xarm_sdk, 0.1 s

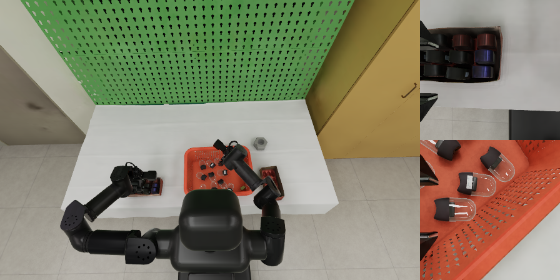R 558 -69 87, 22 28 -93, 81 -59 1, 53. L 353 430 170, 1 0 -100, -100 -3 -1, 54. Camera -89 -21 1403, 53 3 -85, 1 -100 -2
right.set_servo_cartesian([558.2, -68.9, 87.5, 179.3, -21.0, 54.0])
right.set_gripper_position(433)
left.set_servo_cartesian([353.2, 429.6, 169.7, -179.6, 0.2, -88.2])
left.set_gripper_position(433)

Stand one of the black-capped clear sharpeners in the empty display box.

right.set_servo_cartesian([558.8, -67.1, 79.2, 179.8, -21.4, 52.9])
right.set_gripper_position(438)
left.set_servo_cartesian([353.2, 429.6, 169.7, -179.6, 0.1, -88.2])
left.set_gripper_position(443)
